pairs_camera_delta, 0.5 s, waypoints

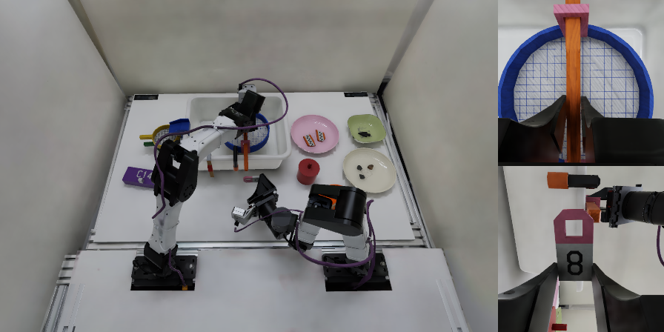R 40 50 954, -50 -72 47, -3 -53 -85, 36. L -14 -157 1058, -2 -31 95, 100 -3 1, 14. Camera 959, 0 -52 -85

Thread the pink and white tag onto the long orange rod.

R: position x=-8 y=-15 z=-5 rotation rx=+1.5 ry=-2.1 rz=+0.7 grip=-36 | L: position x=+1 y=+0 z=+1 rotation rx=-0.3 ry=+0.0 rz=+0.6 grip=-13
